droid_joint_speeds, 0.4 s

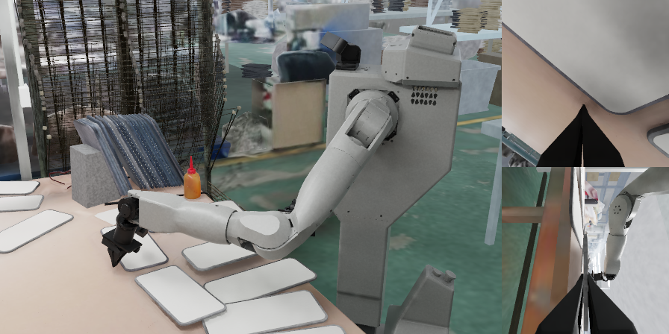R joints 7 -26 49 113 80 30 -1, 270 178 33, 12 99 -1, 0 2 100, 6. L joints 32 47 -26 -74 -42 -2 72, 693 486 19, 33 3 -94, -94 13 -33, 0. Torso joints -379. Base. Head 25 57. Camera -172 1828 895, 29 -89 -34, -95 -31 0

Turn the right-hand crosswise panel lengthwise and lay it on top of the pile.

[-0.01, -0.11, -0.15, 0.10, -0.19, 0.05, 0.04, 1.00, -0.01, -0.01, -0.01, 0.03, -0.01, 0.00, -0.03, 1.00, 0.000, 0.000, 0.000, 0.000, 0.00, 0.00]
